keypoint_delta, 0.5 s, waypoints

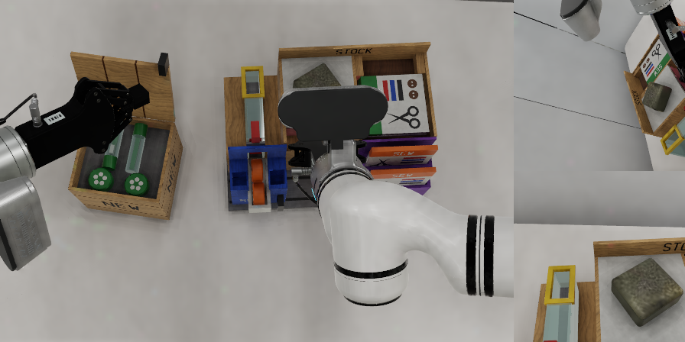R 80 787 269, -2 83 56, 100 0 4, 8. L -127 673 281, 75 34 56, -7 90 -44, 0. Camera 905, 0 96 28, 100 0 0

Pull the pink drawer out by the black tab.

R501500482504500500495500499
